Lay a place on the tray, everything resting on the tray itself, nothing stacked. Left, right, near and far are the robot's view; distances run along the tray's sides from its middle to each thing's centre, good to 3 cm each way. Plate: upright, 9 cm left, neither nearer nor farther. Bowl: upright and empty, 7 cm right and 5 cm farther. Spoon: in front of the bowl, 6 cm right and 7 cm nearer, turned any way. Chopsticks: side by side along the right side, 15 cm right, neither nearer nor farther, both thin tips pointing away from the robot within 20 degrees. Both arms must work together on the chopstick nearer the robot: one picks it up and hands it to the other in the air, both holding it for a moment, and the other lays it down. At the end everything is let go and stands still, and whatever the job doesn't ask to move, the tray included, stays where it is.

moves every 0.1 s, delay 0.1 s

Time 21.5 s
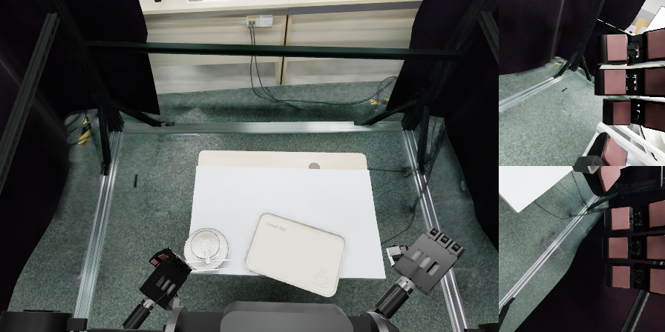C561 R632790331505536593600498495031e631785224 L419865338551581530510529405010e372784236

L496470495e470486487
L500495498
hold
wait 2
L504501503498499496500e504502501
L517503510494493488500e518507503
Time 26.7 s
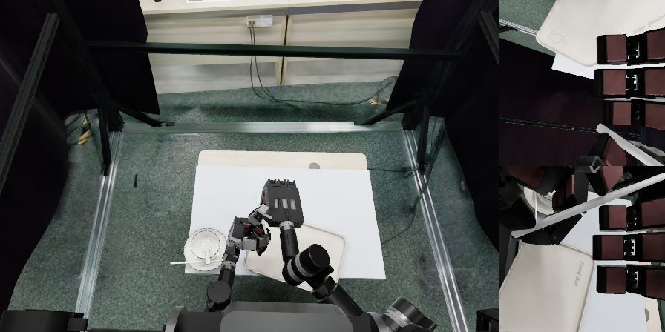C561 R508808374416527547554557562013e585778264 L514819353565450557477415453010e438775234

hold
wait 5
L499497498500500500540
L499494496500500500540
L499496498500499499540
L500499500500500499540e496502500
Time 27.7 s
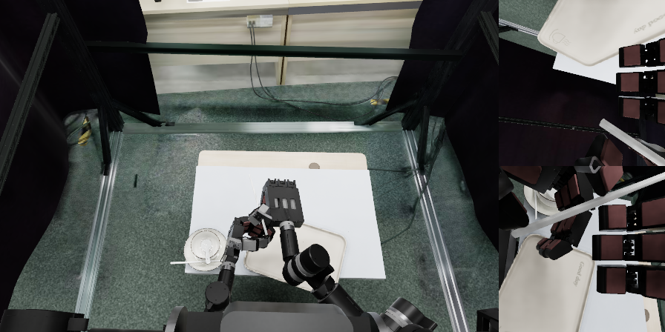C561 R507808374416527547553557562013e585779264 L514818352565450557477415452061e438774233

L500500500500500500540
L499499500500500500530
L500500500500500500511
hold
hold
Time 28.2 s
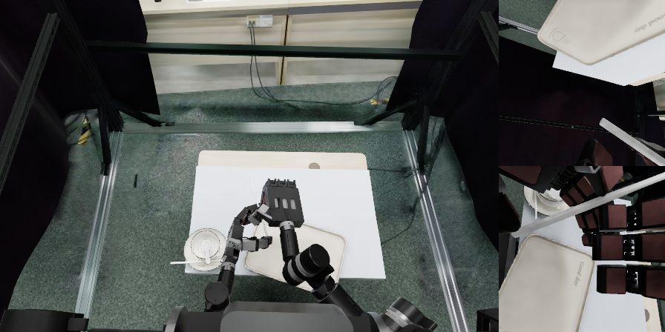C561 R507808374416527547553557562013e585778264 L513818352564450558476415453118e438774233

hold
hold
hold
R494489515
R489478529
R493485519
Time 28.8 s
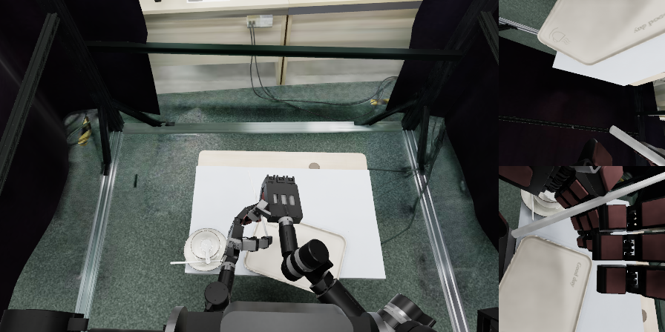C561 R506805378416527547554557562013e584777267 L513818352565450557476415452117e438774233

R498496504e501498508
hold
hold
hold
hold
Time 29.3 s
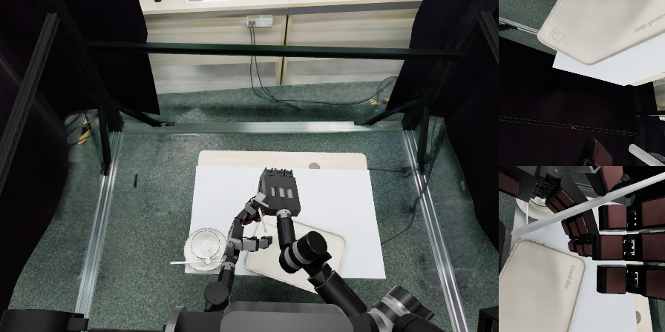C561 R505803381416527547553557562013e583775271 L513818352565450558476415452117e438774233

R517520499496504497500e501502498
R561571491487514489500e508507490
R610619470479525480500e515512481
R572575476487516487500e510508487
R584573460485517484500e512508485
R637602425477527474500e518512476
